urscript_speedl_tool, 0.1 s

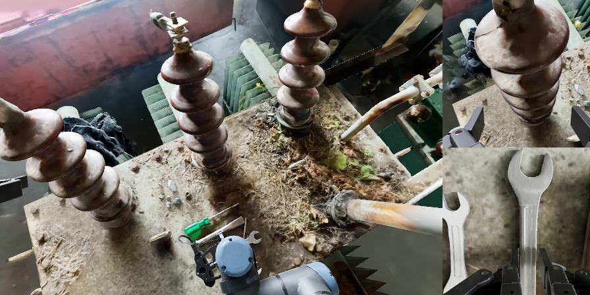R 39 834 -14, 0 100 0, -47 0 88, 22. L -393 425 110, -4 87 48, 100 2 4, 87. Camera 857, 2 92 39, 100 -2 0

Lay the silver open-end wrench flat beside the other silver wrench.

speedl(in_tool([0.003, -0.004, -0.009, 0.00, 0.00, 0.00]), a=5) # right
rq_move(170) # right
speedl(in_tool([0.000, 0.000, 0.000, 0.00, 0.00, 0.00]), a=5) # left
rq_move(1) # left
